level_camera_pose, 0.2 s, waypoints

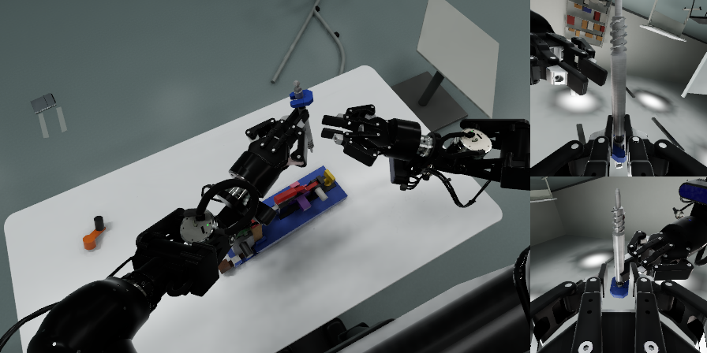R 119 554 381, -99 -9 14, -13 -13 -98, 30. L 63 521 383, 59 -13 79, -75 28 60, 14. Camera 847, 0 89 45, 100 0 0
R530639345401491514487487402030 L516630346559487579425528560014

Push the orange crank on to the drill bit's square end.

R526639346401492514487487402030 L516630346559487579425528560000
